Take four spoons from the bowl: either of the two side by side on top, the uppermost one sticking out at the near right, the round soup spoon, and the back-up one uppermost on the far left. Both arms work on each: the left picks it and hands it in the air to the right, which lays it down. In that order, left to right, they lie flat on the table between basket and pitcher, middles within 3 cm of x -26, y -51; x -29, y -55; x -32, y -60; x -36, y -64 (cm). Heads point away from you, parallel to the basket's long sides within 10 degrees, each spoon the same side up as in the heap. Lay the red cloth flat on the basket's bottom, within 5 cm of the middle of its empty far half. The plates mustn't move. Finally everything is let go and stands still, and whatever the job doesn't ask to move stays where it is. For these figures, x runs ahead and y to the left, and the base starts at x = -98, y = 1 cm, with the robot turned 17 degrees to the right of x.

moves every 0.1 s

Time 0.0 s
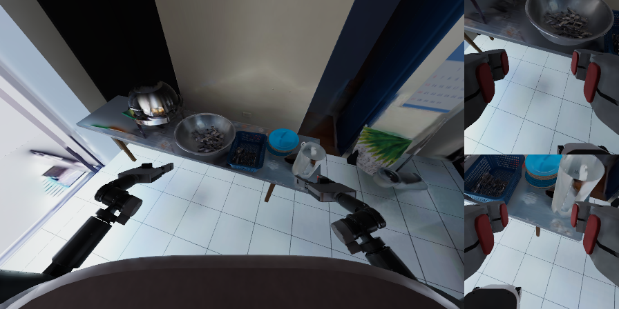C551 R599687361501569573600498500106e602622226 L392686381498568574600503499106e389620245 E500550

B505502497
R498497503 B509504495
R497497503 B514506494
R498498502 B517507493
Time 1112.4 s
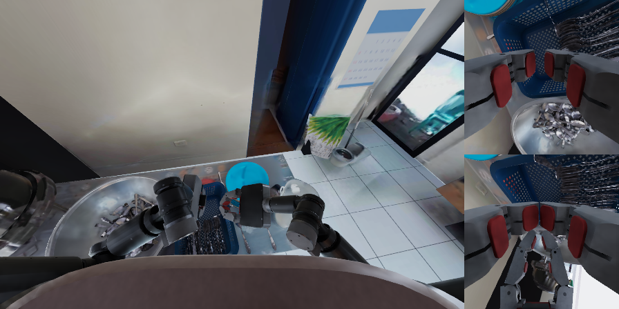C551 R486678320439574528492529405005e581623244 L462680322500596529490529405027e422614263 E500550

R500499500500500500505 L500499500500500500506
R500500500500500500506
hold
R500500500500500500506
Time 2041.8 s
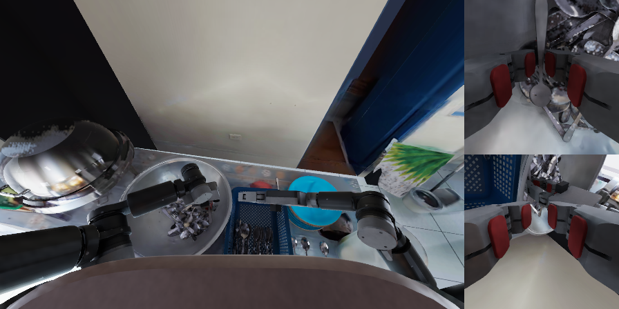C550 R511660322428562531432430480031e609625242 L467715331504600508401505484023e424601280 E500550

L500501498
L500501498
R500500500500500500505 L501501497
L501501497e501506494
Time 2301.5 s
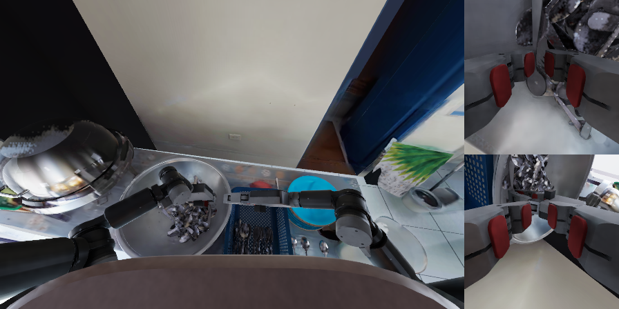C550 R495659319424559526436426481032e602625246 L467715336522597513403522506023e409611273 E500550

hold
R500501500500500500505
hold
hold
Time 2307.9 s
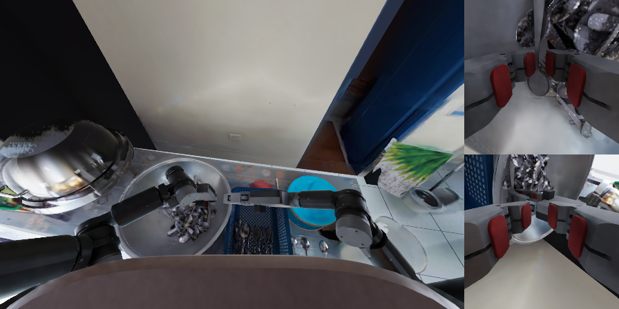C550 R495659319424559526436426482032e602625246 L468715335517598513401516506022e413609275 E500550

hold
hold
R500501500500499500507
hold
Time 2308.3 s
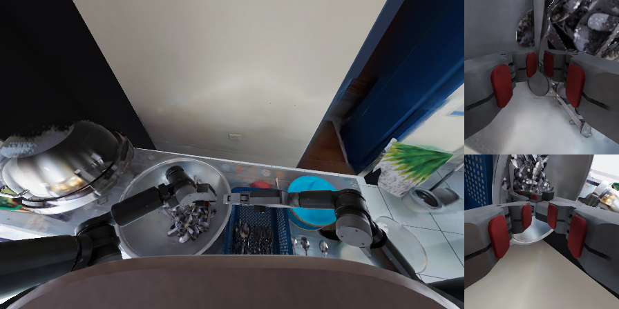C550 R495659319424559525436425481028e603625246 L468715335517598513401516506022e413609275 E500550

hold
R500500500500500500505
hold
hold
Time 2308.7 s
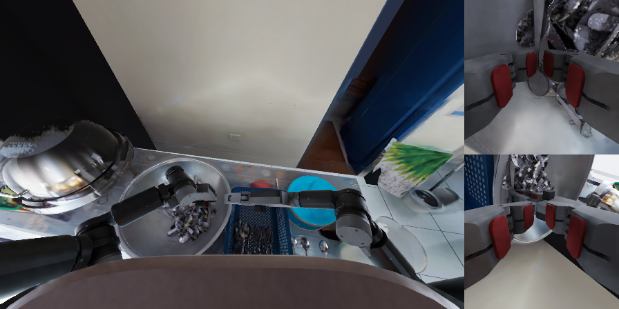C550 R496659319424559526436426481028e603625246 L468715335517598513401516506022e413609275 E500550

hold
hold
hold
hold
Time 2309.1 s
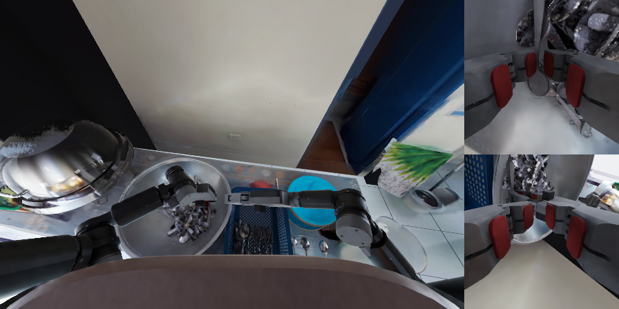C550 R495659319424559525436426481029e603625246 L468715335517598513401516506023e413609275 E500550

R500500500500500500506
hold
hold
R500501500500500500506
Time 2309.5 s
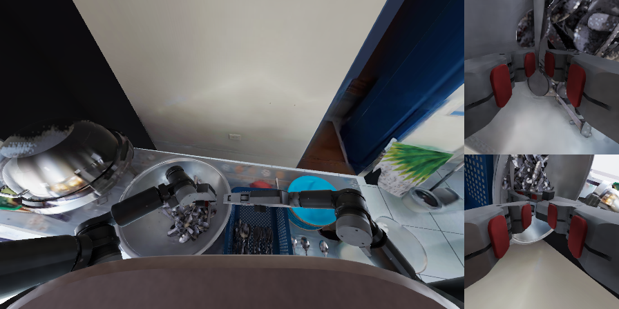C550 R495659319424559525436426481032e603625246 L468715335517598513401516506024e413609275 E500550

hold
hold
R500500500500500500505
hold
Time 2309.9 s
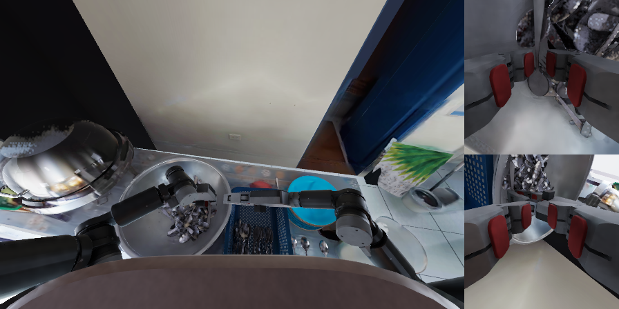C550 R495659319424559525436426481029e603625246 L468715335517598513401516506025e413609275 E500550

hold
hold
hold
hold
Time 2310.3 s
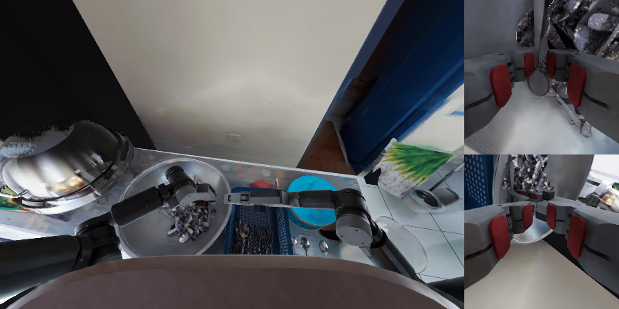C550 R495659319424559525436426481027e603625246 L468715335517598513401516506023e413609275 E500550

hold
R500500500500500500506
hold
L501500500500499503500
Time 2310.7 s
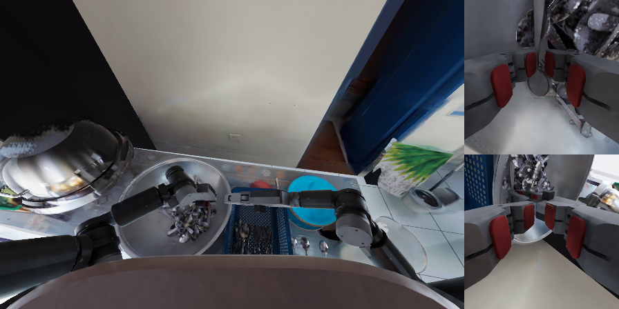C550 R495659319424559525436426481024e603625246 L468715335517598513401516506022e413609275 E500550

R500501500500500500507 L501500499500499506500
L502500499500499507500
L503499500501499507500
R500500500500500500505 L503499501501499507500
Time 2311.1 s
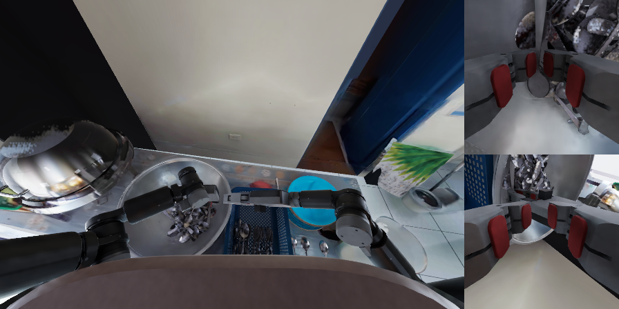C550 R495659319424559525436426481032e603625246 L468715335505599513400505504022e422605277 E500550

L502500500500499507500
L502499501500500504500
L502499501
hold
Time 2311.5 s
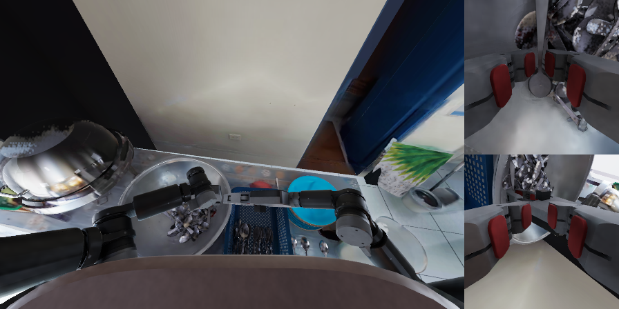C550 R495659319424559525436426481032e603625246 L468715335500599513400499503023e428600278 E500550

hold
hold
R499500500500500500506
hold
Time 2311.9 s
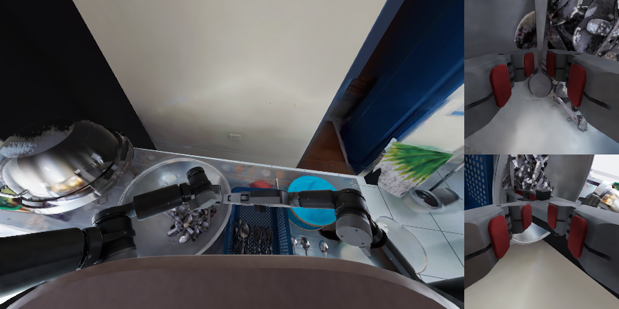C550 R495659319424559525436426481028e603625246 L468715335500599513400499503025e428600278 E500550

hold
R500500500500500500505
hold
hold
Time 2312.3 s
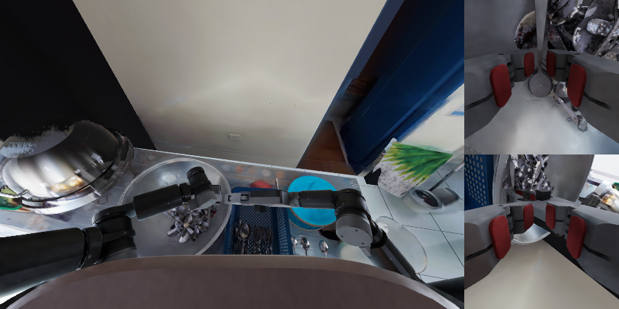C550 R495659319424559525436426481028e603625246 L468715335500599513400499503024e428600278 E500550

hold
hold
hold
hold
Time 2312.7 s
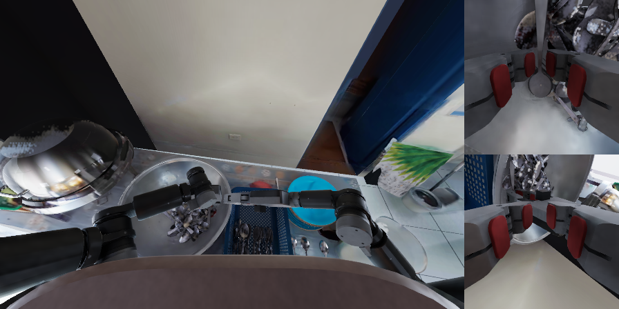C550 R495659319424559525436426481030e603625246 L468715335500599513400499503022e428600278 E500550

R500501500500500500505
hold
hold
R500500500500500500506
